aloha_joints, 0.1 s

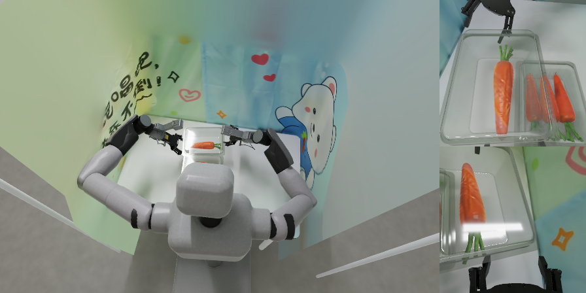R joints 37 34 -40 -94 -2 28 52, 518 -33 156, 41 62 -67, 91 -18 38, 70. L joints -71 62 85 -85 -38 12 -63, 444 196 140, 5 -63 -78, -100 -7 0, 70. Camera -194 -33 1319, 48 3 -87, 7 -100 1
[-1.244, 1.084, 1.492, -1.486, -0.658, 0.204, -1.102, 1.00, 0.645, 0.600, -0.699, -1.642, -0.041, 0.495, 0.906, 1.00]

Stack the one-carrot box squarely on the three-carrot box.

[-1.233, 1.150, 1.494, -1.576, -0.657, 0.207, -1.091, 1.00, 0.582, 0.642, -0.679, -1.751, -0.025, 0.546, 0.893, 1.00]
